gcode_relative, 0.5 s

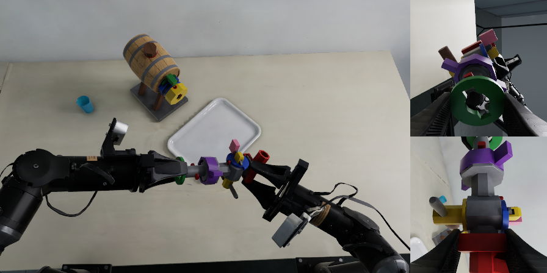R 194 -104 280, 52 85 3, 41 -28 87, 42. L 186 49 338, 14 -91 -39, -9 -41 91, 51. Camera 2 -4 857, 44 -1 -90, -3 -100 0

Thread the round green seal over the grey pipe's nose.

T1 G91 G1 X0.0 Y0.0 Z0.0 A0.0 B0.0 C0.0 S28.3
T2 G91 G1 X-1.5 Y-1.8 Z-5.1 A-0.9 B-1.8 C1.2 S38.2
